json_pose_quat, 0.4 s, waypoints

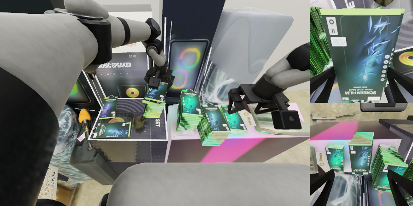R 320 -235 220, 10 0 -99, 0 100 0, 89. L 534 39 151, 2 3 -100, 29 96 3, 85. Base. Camera 65 60 520, 70 0 -72, 0 -100 0
{"right": {"position": [0.320, -0.235, 0.220], "rotation": [0.050, -0.002, 0.999, 0.001], "gripper": 0.089}, "left": {"position": [0.534, 0.039, 0.151], "rotation": [0.009, 0.148, 0.989, 0.015], "gripper": 0.085}, "base": [0.000, 0.000, 0.000]}

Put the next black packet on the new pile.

{"right": {"position": [0.320, -0.235, 0.221]}, "left": {"position": [0.535, 0.042, 0.162], "rotation": [0.010, 0.147, 0.989, 0.017], "gripper": 0.076}}
